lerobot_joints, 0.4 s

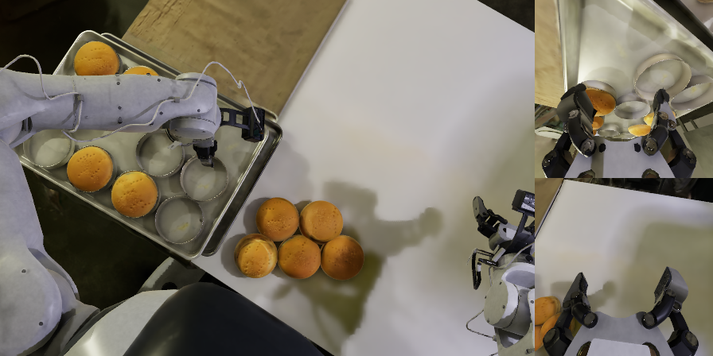R joints 23 -21 -44 -97 8 11 5, 553 -349 179, 78 21 -59, 24 -97 -2, 119. L joints -3 -38 20 -102 12 -8 -65, 371 248 97, -1 -1 -100, -87 -49 1, 99. Camera 227 11 1155, 13 8 -99, 52 -85 0
{"right_j1.pos": 23.1, "right_j2.pos": -21.3, "right_j3.pos": -44.2, "right_j4.pos": -97.4, "right_j5.pos": 8.2, "right_j6.pos": 10.9, "right_j7.pos": 5.1, "right_grip.pos": 99, "left_j1.pos": -2.7, "left_j2.pos": -37.7, "left_j3.pos": 19.9, "left_j4.pos": -102.5, "left_j5.pos": 11.8, "left_j6.pos": -8.5, "left_j7.pos": -65.1, "left_grip.pos": 83}

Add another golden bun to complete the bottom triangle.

{"right_j1.pos": 23.1, "right_j2.pos": -21.3, "right_j3.pos": -44.2, "right_j4.pos": -97.4, "right_j5.pos": 8.2, "right_j6.pos": 10.9, "right_j7.pos": 5.1, "right_grip.pos": 100, "left_j1.pos": -3.8, "left_j2.pos": -33.0, "left_j3.pos": 20.4, "left_j4.pos": -98.5, "left_j5.pos": 13.0, "left_j6.pos": -16.3, "left_j7.pos": -63.9, "left_grip.pos": 83}
